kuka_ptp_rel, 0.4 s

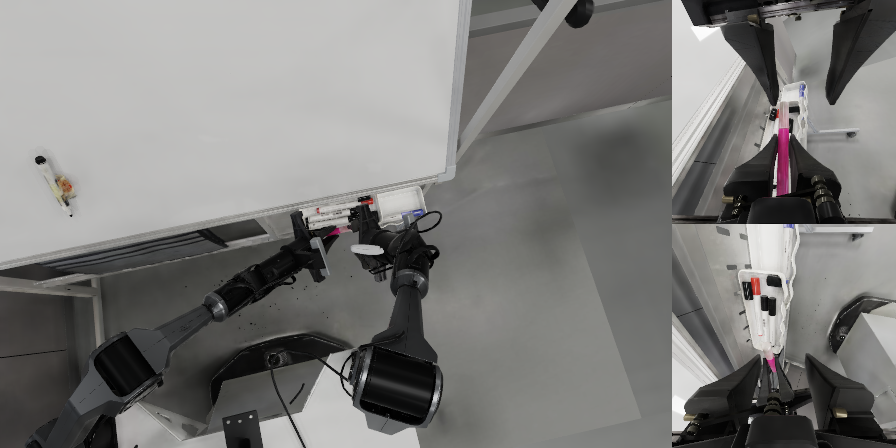R joints -29 87 -36 43 42 21, 266 -328 -58, 35 32 -88, -92 -4 -38, 55. L joints -61 141 -96 18 -12 18, 298 -276 -86, 37 -79 -49, -86 -10 -49, 13. Camera 115 -257 831, 22 -4 -98, -23 -97 -1

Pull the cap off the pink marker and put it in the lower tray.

R: PTP_REL {A1 -0.19, A2 0.72, A3 0.78, A4 6.15, A5 -0.27, A6 -6.27}
R: GRIP(43.1)
L: PTP_REL {A1 -0.71, A2 0.00, A3 -6.34, A4 7.92, A5 12.07, A6 -4.54}
L: GRIP(0.0)
